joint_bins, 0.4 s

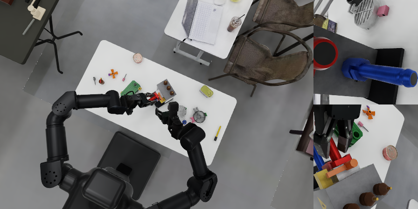R joints -63 -44 53 -99 -109 63 -27, 512 -69 306, 38 55 -74, 58 -77 -26, 69. L joints -85 38 -107 -93 -67 -16 -17, 549 21 198, 50 -54 -68, 52 81 -27, 49. Camera 423 -72 1383, 9 4 -100, 45 -89 0

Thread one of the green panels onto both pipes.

128 128 128 128 128 128 128 166 119 147 128 105 132 124 122 117
